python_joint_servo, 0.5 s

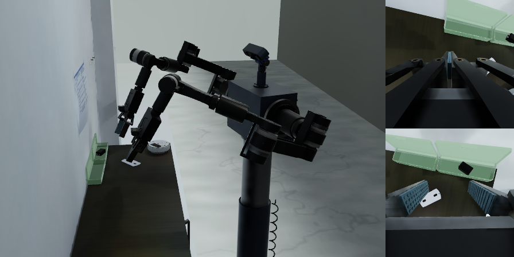R joints 24 82 -47 93 81 43, 676 -111 100, 47 14 -87, 0 -99 -16, 76. L joints -24 77 -47 82 -81 151, 693 144 96, 45 -20 -87, -15 -98 15, 0. Torso joints 324. Base. Head 0 40. Camera 1054 1699 793, -35 -87 -34, -93 37 0
right.servo_j([0.410, 1.433, -0.829, 1.624, 1.412, 0.758])
right.gripper.move(0.076)
left.servo_j([-0.414, 1.338, -0.815, 1.432, -1.411, 2.636])
left.gripper.move(0.000)
torso.move(0.324)
base.move(0.000, 0.000, 0.000)
head.move(0.000, 0.696)

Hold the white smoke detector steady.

right.gripper.move(0.078)
base.move(-0.013, -0.011, 0.033)
